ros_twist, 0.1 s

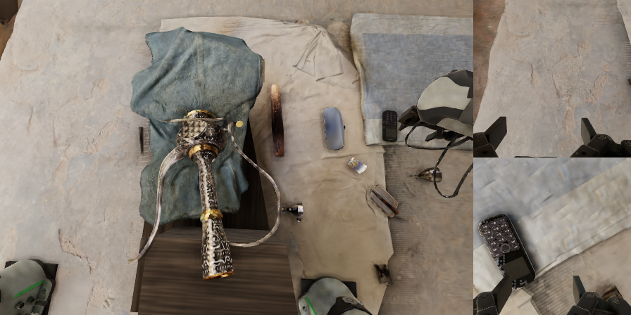R 525 -735 78, -4 -15 -99, -47 -87 16, 74. L 345 528 381, 46 -1 -89, 0 -100 1, 88. Camera 297 -196 685, 20 3 -98, 5 -100 -2

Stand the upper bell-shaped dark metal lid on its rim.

right_twist: {linear: {x: -0.071, y: -0.031, z: 0.001}, angular: {x: -0.36, y: -0.34, z: -0.47}}
right_gripper: {position: 0.074}
left_twist: {linear: {x: 0.000, y: 0.000, z: 0.000}, angular: {x: 0.00, y: 0.00, z: 0.00}}
left_gripper: {position: 0.088}
